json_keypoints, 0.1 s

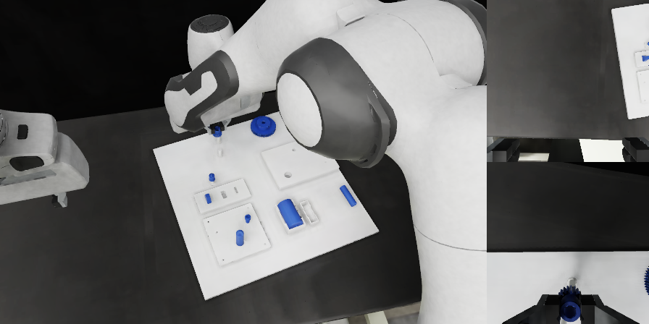R 614 -55 62, 0 0 -100, 17 -99 0, 15. L 328 249 298, -1 -2 -100, 2 -100 2, 78. Camera -8 16 796, 57 -12 -81, -21 -98 0
{"right": {"points": [614.6, -54.9, 182.1, 611.3, -37.5, 62.1, 617.2, -71.6, 62.0]}, "left": {"points": [329.5, 251.4, 418.3, 329.3, 200.2, 299.2, 326.9, 298.2, 297.4]}}

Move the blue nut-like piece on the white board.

{"right": {"points": [615.5, -56.3, 182.1, 613.6, -46.4, 62.1, 617.0, -66.1, 62.1]}}
